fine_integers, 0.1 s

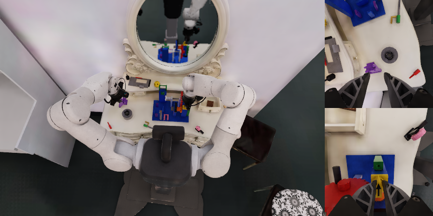R 407 -113 146, 0 2 -100, -100 1 0, 11. L 387 290 230, 19 -10 -98, -94 28 -21, 26. Camera -199 12 1242, 47 2 -88, 6 -100 1
40658,-11313,14559,-21971,22283,188,1092,38723,28997,23041,-18052,24318,-2984,2567

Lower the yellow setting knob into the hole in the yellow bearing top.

40651,-11344,14545,-21976,22277,183,2254,38728,28999,23043,-18073,24301,-2997,2614
